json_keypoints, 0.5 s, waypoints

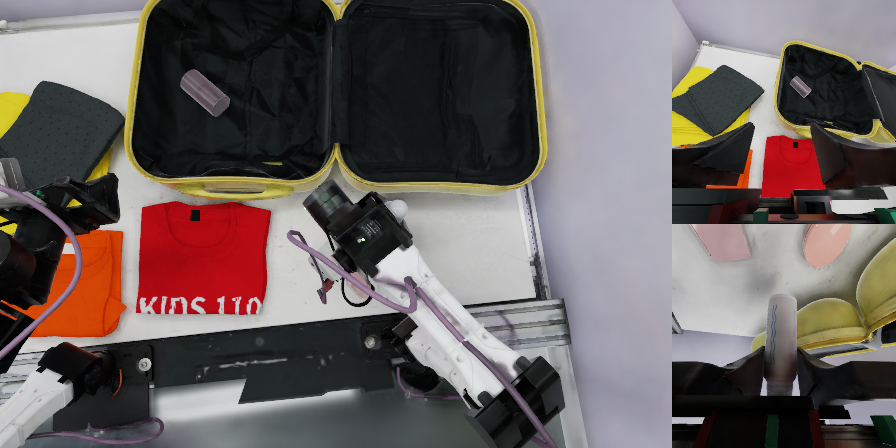R 222 -265 139, 30 -21 -93, 81 57 13, 42. L 294 207 254, 96 -7 -28, -1 -97 23, 91. Camera 66 -159 885, 20 -2 -98, -10 -100 0
{"right": {"points": [186.2, -239.8, 250.4, 196.5, -282.9, 134.6, 247.1, -247.3, 142.6]}, "left": {"points": [179.3, 215.4, 287.2, 293.7, 152.7, 266.0, 294.6, 260.5, 241.0]}}

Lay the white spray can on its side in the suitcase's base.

{"right": {"points": [212.7, -217.9, 321.1, 232.2, -216.8, 200.1, 277.4, -203.5, 218.0]}, "left": {"points": [179.4, 215.4, 287.3, 293.8, 152.7, 266.2, 294.7, 260.5, 241.2]}}
